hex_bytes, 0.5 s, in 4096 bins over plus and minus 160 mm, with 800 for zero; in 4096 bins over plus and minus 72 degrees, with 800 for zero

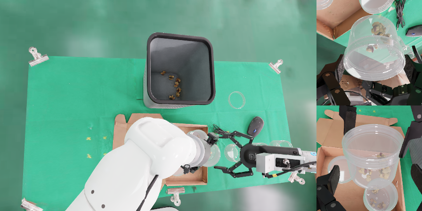R 332 644 -36, -81 58 8, 0 -14 99, 97. L 301 631 -41, 57 81 -8, 52 -28 81, 83. Camera 850, 21 96 18, 98 -21 0

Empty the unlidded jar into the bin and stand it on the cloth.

7FA7FC9398037F98065DE8057FE800800800800371
